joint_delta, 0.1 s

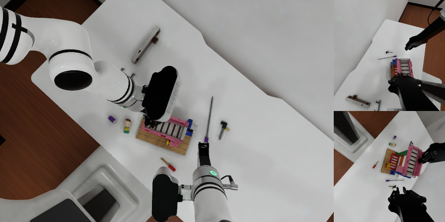R joints 96 62 -7 109 70 -28 -206, 361 -103 241, 31 17 -93, 70 62 35, 19. L joints -105 -68 19 -93 26 -15 37, 362 36 246, 16 -36 -92, -91 -41 0, 7. Camera 319 -14 843, 9 9 -99, 68 -73 0

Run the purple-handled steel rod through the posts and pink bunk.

R491506502492490493520499 L500500500500500500500493
